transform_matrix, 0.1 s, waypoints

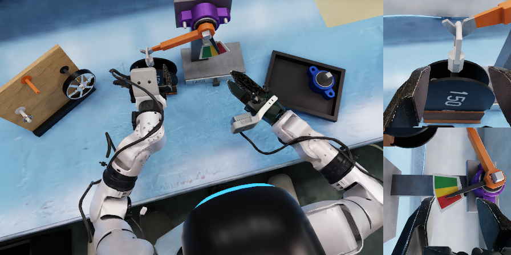R 325 -112 171, 84 55 1, -1 0 100, 41. L 394 65 165, 95 -13 -27, -13 -99 2, 58. Camera 80 40 720, 27 -6 -96, -23 -97 0
right matrix: -0.548 -0.007 0.837 0.325 0.837 -0.003 0.548 -0.112 -0.001 1.000 0.008 0.171; gripper: 0.041
left matrix: 0.267 -0.130 0.955 0.394 -0.019 -0.991 -0.129 0.065 0.964 0.016 -0.267 0.165; gripper: 0.058

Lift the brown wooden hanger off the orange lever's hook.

right matrix: -0.548 -0.007 0.837 0.325 0.837 0.001 0.548 -0.112 -0.005 1.000 0.006 0.171; gripper: 0.042
left matrix: 0.259 -0.134 0.957 0.405 -0.023 -0.991 -0.132 0.065 0.966 0.012 -0.260 0.158
